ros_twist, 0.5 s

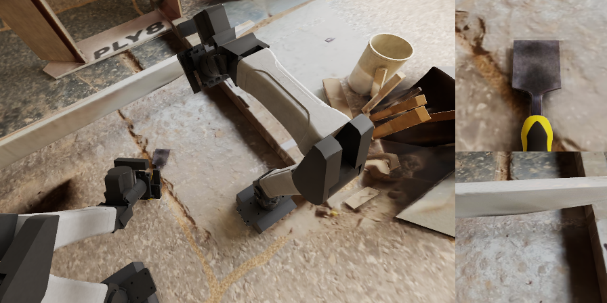R 344 -247 308, 77 0 -64, 1 -100 2, 73. L 276 54 32, 58 -44 -68, -60 -80 0, 74. Camera -78 -48 753, 39 -25 -89, -55 -84 0

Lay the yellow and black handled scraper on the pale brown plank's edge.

right_twist: {linear: {x: 0.000, y: 0.000, z: 0.000}, angular: {x: 0.00, y: 0.00, z: 0.00}}
right_gripper: {position: 0.073}
left_twist: {linear: {x: 0.017, y: -0.014, z: -0.037}, angular: {x: 0.01, y: 0.01, z: 0.00}}
left_gripper: {position: 0.074}
